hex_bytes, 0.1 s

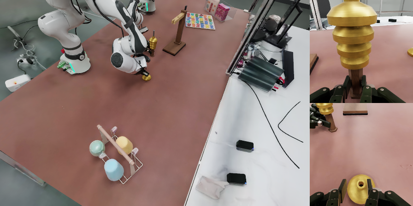R -12 800 853, 41 71 57, 82 -1 -57, 41. L 33 827 1122, 67 31 -67, -70 0 -71, 25. Camera 859, 6 80 59, 100 -7 0

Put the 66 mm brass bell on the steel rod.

7F780381A80080080087F800800800800800800FFF
